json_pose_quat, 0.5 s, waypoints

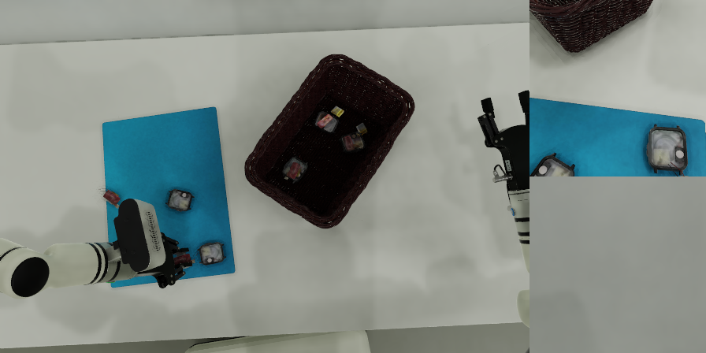R 419 -406 195, 97 8 21, 10 -99 -10, 60. L 264 146 45, 7 -50 -86, -99 -14 0, 19. Camera 158 14 912, 26 -3 -96, -13 -99 0
{"right": {"position": [0.419, -0.406, 0.195], "rotation": [0.071, -0.628, 0.006, -0.775], "gripper": 0.060}, "left": {"position": [0.264, 0.146, 0.045], "rotation": [0.171, 0.727, -0.635, 0.198], "gripper": 0.019}}

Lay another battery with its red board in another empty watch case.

{"left": {"position": [0.266, 0.140, 0.046], "rotation": [0.171, 0.725, -0.637, 0.197], "gripper": 0.007}}
